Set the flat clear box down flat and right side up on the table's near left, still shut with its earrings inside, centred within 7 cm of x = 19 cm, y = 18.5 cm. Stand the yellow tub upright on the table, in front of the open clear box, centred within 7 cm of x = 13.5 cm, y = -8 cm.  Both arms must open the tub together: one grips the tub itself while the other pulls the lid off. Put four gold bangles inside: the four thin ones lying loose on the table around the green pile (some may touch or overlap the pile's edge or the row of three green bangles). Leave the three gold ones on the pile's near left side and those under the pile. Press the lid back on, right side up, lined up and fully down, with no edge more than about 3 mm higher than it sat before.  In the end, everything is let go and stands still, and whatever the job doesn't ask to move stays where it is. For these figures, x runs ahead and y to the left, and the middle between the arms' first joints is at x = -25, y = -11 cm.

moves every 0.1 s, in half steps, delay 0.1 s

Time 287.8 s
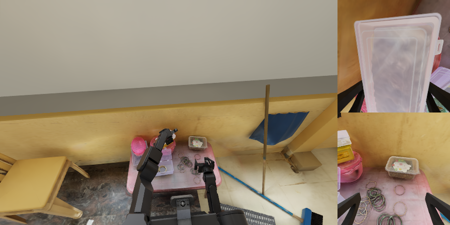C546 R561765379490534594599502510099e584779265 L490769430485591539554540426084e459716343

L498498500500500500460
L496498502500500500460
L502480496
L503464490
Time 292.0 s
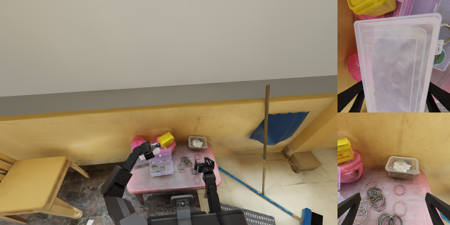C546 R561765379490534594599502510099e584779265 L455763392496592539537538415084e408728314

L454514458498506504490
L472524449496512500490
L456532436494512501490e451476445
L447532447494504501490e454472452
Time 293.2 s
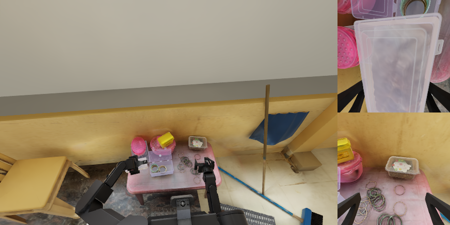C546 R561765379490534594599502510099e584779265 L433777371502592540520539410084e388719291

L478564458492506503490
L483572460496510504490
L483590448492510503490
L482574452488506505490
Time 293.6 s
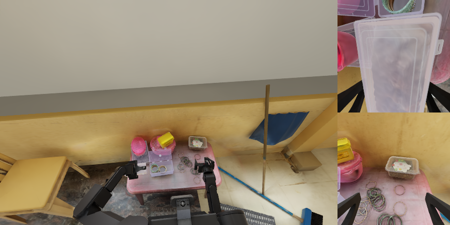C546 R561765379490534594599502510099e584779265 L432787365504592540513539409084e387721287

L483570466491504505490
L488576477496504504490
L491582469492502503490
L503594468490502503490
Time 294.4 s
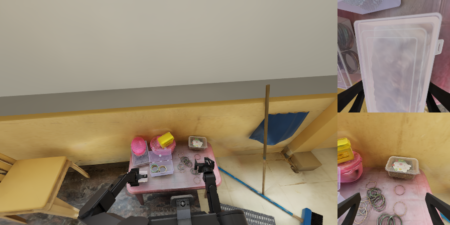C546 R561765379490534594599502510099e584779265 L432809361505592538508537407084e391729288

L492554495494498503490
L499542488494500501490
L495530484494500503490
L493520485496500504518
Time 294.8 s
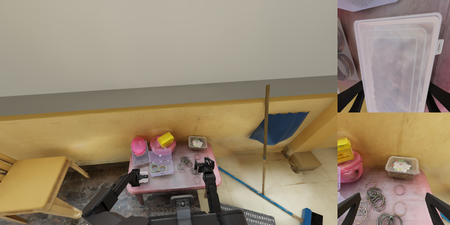C546 R561765379490534594599502510099e584779265 L432814362505593537509536407084e393731289

L495520486496500504518
L495520486496500504516
L495520486
L497518486
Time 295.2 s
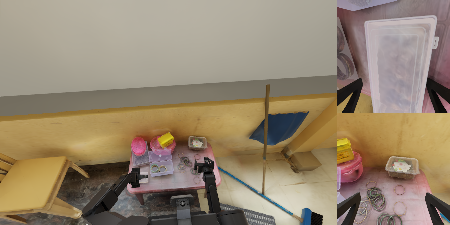C546 R561765379490534594599502510099e584779265 L431815362505593537509536407099e393731289

L501514488
L503512490
L503496486
L504482482
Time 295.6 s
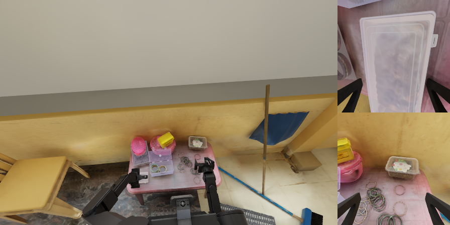C546 R561765379490534594599502510099e584779265 L431815362504593536509536407099e393731289

L504452482
L501424486
L500398502504498498500e474470474
L506384519508496497500e480472482
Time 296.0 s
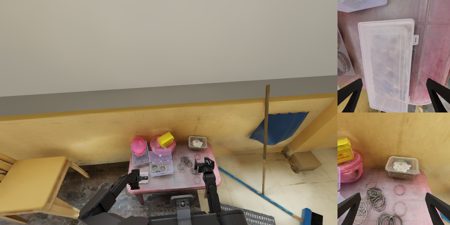C546 R561765379490534594599502510099e584779265 L431809357503595532508532405099e391729287

L525378538513488493500
L528382543510486497500
L535380557510484495500
L540380564513482493500
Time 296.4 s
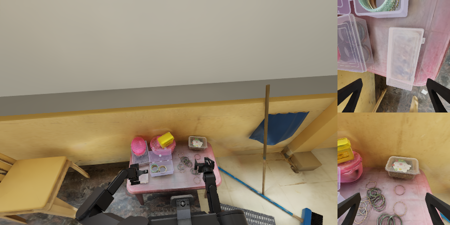C546 R561765379490534594599502510099e584779265 L434789361500594534518533407099e389725287

L558400571513484493500
L568416574511488493500
L568438574509490493500
L556456571507490495500
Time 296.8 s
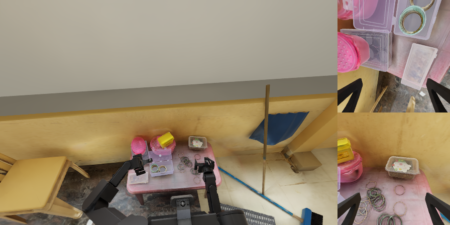C546 R561765379490534594599502510099e584779265 L444772373498592539529538412099e394725297

L545472562503490494500
L545480562502490496500
L549484563502490496500e541484562
L551488563502492496500e543478562
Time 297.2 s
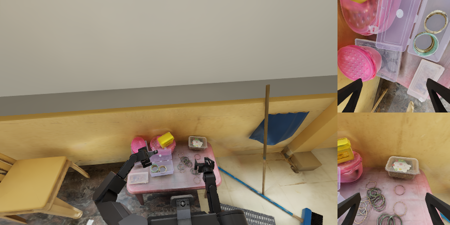C546 R561765379490534594599502510099e584779265 L454768386498591541537539416099e402727308

L543492560502494500500
L547496560502492498500
L549500561502494500500
L549498563502494500500
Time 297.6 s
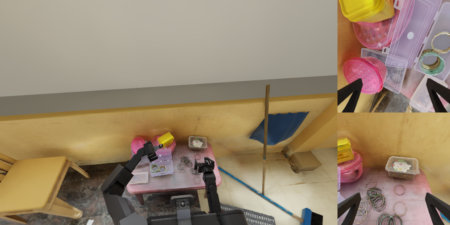C546 R561765379490534594599502510099e584779265 L464767396498591542541539418099e412725319

L544496564502492500500e555472555
L543496562500492500500e555470553
L541496562500492502500
L545498562502492498500
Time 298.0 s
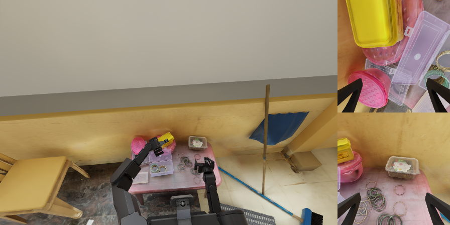C546 R561765379490534594599502510099e584779265 L473768408496590543545540420099e423722329

L545500560502492500500
L539498558500492500500
L533494555502492500500
L524494546502492502500
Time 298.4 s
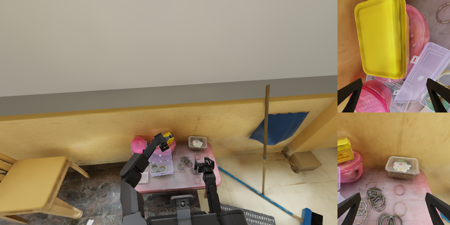C546 R561765379490534594599502510099e584779265 L484769418497590543549539422099e436720336

L517496536500494502500
L510496527
L506494525
L506492523502496502500
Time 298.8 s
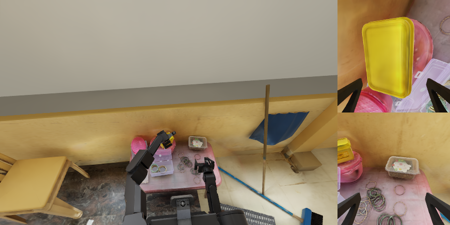C546 R561765379490534594599502510099e584779265 L488769424496590543552539424099e445716341

L508492521
L511492517
L507490517
L504490518
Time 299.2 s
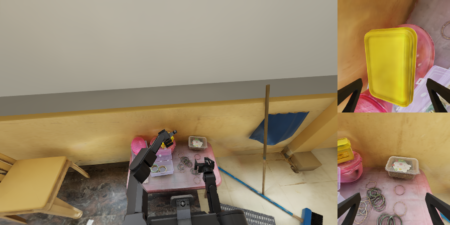C546 R561765379490534594599502510099e584779265 L490770427495590543553539424099e450714342

L504490518502496502500
L505490512
L503490506
L497490506
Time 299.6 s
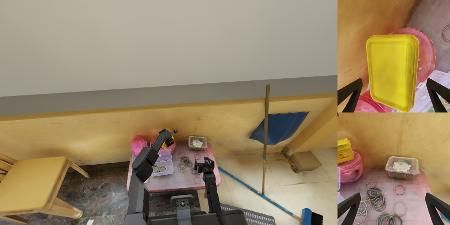C546 R561765379490534594599502510099e584779265 L492770429494590543553539425099e453712343

L495490506
L495490506
L495490506
L495490506
L498494504
hold
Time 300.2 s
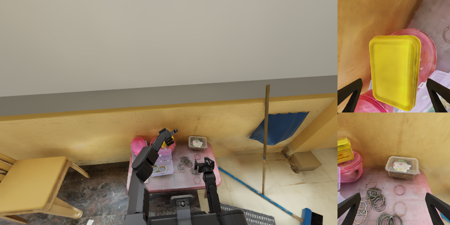C546 R561765379490534594599502510099e584779265 L492768429494590544553540425099e453712344

hold
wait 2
L499512506502504496500
L499522512505506492500
L493520505
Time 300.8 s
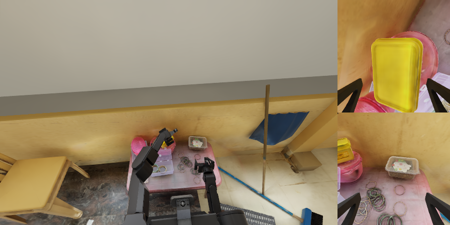C546 R561765379490534594599502510099e584779265 L492769431497589546553541426099e453712344

L494520501
L502520502500502498500
L502524500
L502522500
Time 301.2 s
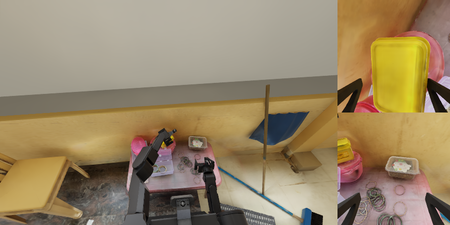C546 R561765379490534594599502510099e584779265 L490772432498588547553541426099e454712344

L502518496
L502516496
L504516498
L502520498
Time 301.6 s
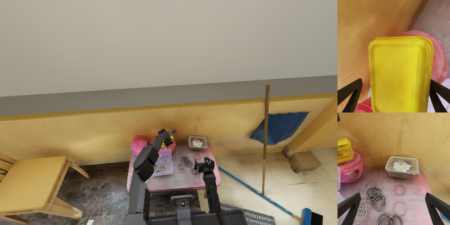C546 R561765379490534594599502510099e584779265 L490774433498588547553541426099e456712344

L502520498
L502514498
L502508496
L504502496
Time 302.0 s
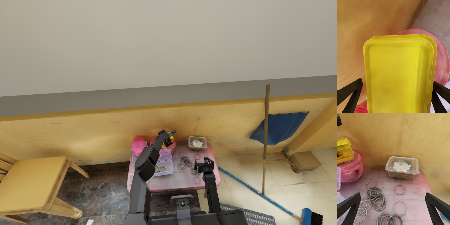C546 R561765379490534594599502510099e584779265 L490777433498588547553541426099e457711344

L506502499
L506502499
L506502497
L504502498
L504502498
hold
L504502498
hold
L502500500500500500460
L502500500500500500460
L502500500500500500460
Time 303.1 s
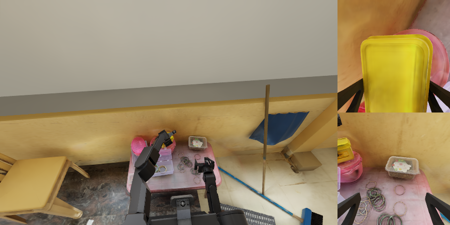C546 R561765379490534594599502510099e584779265 L490777433498588547553540426090e458711344

L502500498500500500460
L502500500500500500460
L499482506
L497466512
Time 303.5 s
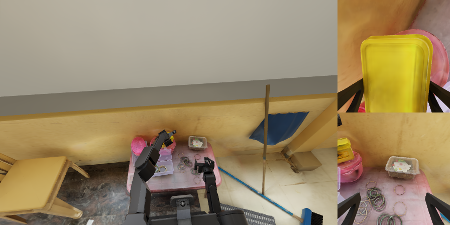C546 R561765379490534594599502510099e584779265 L490777433498589546553540425090e458711344

L501446512
L495434512
L501434494503500494490
L496436482503500494490
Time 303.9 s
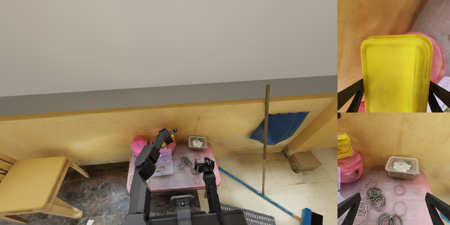C546 R561765379490534594599502510099e584779265 L492770433496589545551540424090e457709345

L491460487505500494490
L497488494
L501508494
L500506496
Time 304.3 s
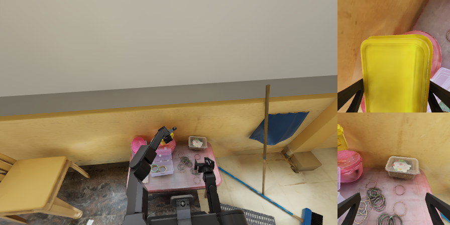C546 R561765379490534594599502510099e584779265 L490762431497588547552542425090e450709344

hold
hold
hold
hold
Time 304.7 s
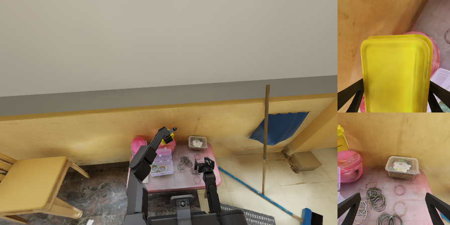C546 R561765379490534594599502510099e584779265 L491763431498588547552541425090e450710343

hold
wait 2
L502500474500504500490
L505502448500508500490
L510504431500514500490
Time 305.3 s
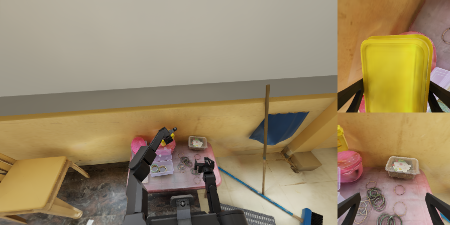C546 R561765379490534594599502510099e584779265 L491763428498589546552540424090e447712342

L513502425502516500490
L523492426504518498490
L518490453502512498490
L514492455502510498490
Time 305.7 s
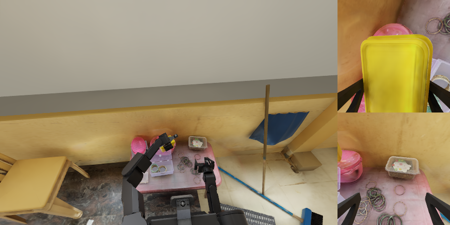C546 R561765379490534594599502510099e584779265 L493764414502589546545540420090e437721336

L511494443502510500490
L515498423502514500490
L511504445500510500490
L513498449502512500490
